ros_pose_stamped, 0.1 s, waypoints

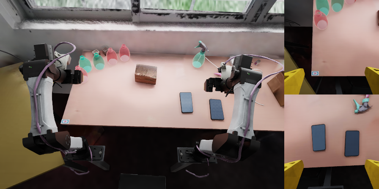R 272 -373 276, 41 -3 -91, -5 -100 0, 94. L 284 354 314, 50 0 -87, 1 -100 1, 94. Camera -169 8 943, 51 -1 -86, 2 -100 2
right_pose: {position: {x: 0.2721, y: -0.3732, z: 0.2761}, orientation: {x: 0.977, y: -0.025, z: 0.212, w: 0.008}}
right_gripper: {position: 0.0944}
left_pose: {position: {x: 0.2844, y: 0.3540, z: 0.3141}, orientation: {x: 0.966, y: 0.007, z: 0.259, w: 0.002}}
left_gripper: {position: 0.0944}

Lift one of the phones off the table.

right_pose: {position: {x: 0.2740, y: -0.3895, z: 0.2439}, orientation: {x: 0.974, y: -0.013, z: 0.228, w: 0.006}}
